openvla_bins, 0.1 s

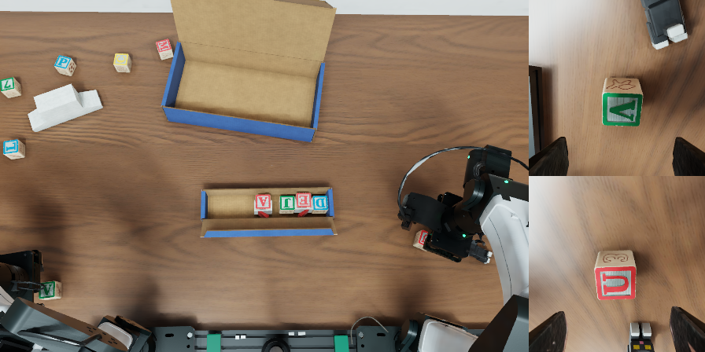R 329 111 842, -2 32 95, 38 -87 31, 63. L -409 203 793, -2 32 95, -17 -93 31, 64. Camera 903, 2 -32 -95

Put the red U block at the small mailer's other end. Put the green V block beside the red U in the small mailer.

128 131 131 128 128 128 174 129 131 132 128 129 131 174
